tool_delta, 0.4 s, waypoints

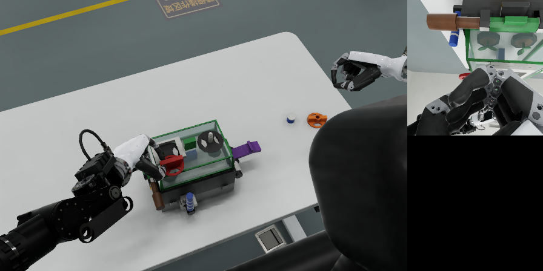R 302 725 634, -93 27 -23, -24 1 97, 0, tips -66 121 182, -75 151 201, -73 119 151, -92 124 140, -112 129 130. L -86 776 451, 79 58 17, -27 8 96, 10, tips 49 120 184, 52 168 194, 53 126 143, 74 131 135, 94 134 126. Camera 968, 0 83 56, 100 0 0

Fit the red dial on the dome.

R500500500500500500500t500499500i500500500 L500500503500500501490t500499500
